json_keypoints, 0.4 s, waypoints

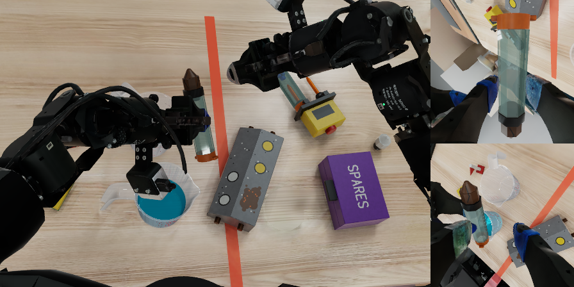R 357 22 254, 20 54 -82, 47 -78 -41, 40. L 313 78 192, 28 -75 -59, 31 66 -69, 27. Camera 1 202 865, 37 -20 -91, -8 -98 18
{"right": {"points": [333.3, -43.4, 351.9, 342.9, 45.3, 266.2, 371.1, -2.1, 241.6]}, "left": {"points": [279.0, 168.4, 262.7, 320.4, 93.4, 175.5, 305.9, 62.6, 207.7]}}

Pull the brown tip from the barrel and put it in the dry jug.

{"right": {"points": [334.2, -26.4, 351.8, 336.3, 63.6, 266.9, 364.7, 17.4, 240.2]}, "left": {"points": [280.2, 164.8, 254.3, 311.8, 77.8, 177.3, 305.3, 65.2, 191.4]}}
